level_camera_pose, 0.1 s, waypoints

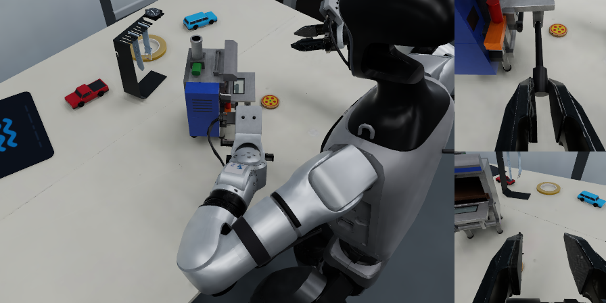R 163 545 754, -92 31 25, 26 0 97, 41. L 41 614 514, 4 50 86, 100 -1 -4, 13. Camera 711, 0 79 61, 100 0 0
R541636439408531525526500597041 L510654379504550586600499496013

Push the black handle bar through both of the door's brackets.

R541636439408531525526500597042 L510654381504551586600499496000
